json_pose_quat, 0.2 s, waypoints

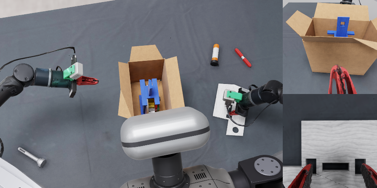R 323 -378 28, 17 35 -92, 89 -45 -1, 59. L 450 141 257, -11 -92 -38, -99 11 1, 0. Camera -26 80 1287, 36 -8 -93, -22 -98 0
{"right": {"position": [0.323, -0.378, 0.028], "rotation": [0.107, -0.835, -0.513, -0.168], "gripper": 0.059}, "left": {"position": [0.450, 0.141, 0.257], "rotation": [0.420, 0.555, -0.617, 0.367], "gripper": 0.000}}

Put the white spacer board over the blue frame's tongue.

{"right": {"position": [0.323, -0.378, 0.021], "rotation": [0.103, -0.837, -0.512, -0.167]}}
